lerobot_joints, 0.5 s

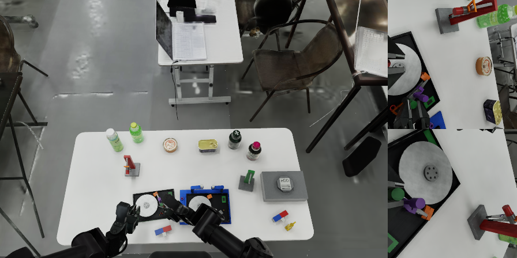R joints -35 -10 67 -61 -25 16 8, 436 110 45, 39 66 -64, 86 -51 1, 16. L joints -36 67 -86 -111 68 -5 35, 395 220 131, 74 -21 -64, -28 -96 0, 11. Camera 70 -49 1437, 49 2 -87, 3 -100 0
{"right_j1.pos": -34.8, "right_j2.pos": -9.7, "right_j3.pos": 67.4, "right_j4.pos": -61.0, "right_j5.pos": -25.4, "right_j6.pos": 15.6, "right_j7.pos": 8.4, "right_grip.pos": 15, "left_j1.pos": -36.4, "left_j2.pos": 67.1, "left_j3.pos": -85.8, "left_j4.pos": -111.0, "left_j5.pos": 68.0, "left_j6.pos": -5.0, "left_j7.pos": 35.3, "left_grip.pos": 10}

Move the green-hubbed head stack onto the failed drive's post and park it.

{"right_j1.pos": -30.1, "right_j2.pos": -8.9, "right_j3.pos": 64.4, "right_j4.pos": -66.4, "right_j5.pos": -30.2, "right_j6.pos": 19.8, "right_j7.pos": -5.8, "right_grip.pos": 0, "left_j1.pos": -36.4, "left_j2.pos": 67.1, "left_j3.pos": -85.8, "left_j4.pos": -111.0, "left_j5.pos": 68.0, "left_j6.pos": -5.0, "left_j7.pos": 35.3, "left_grip.pos": 0}
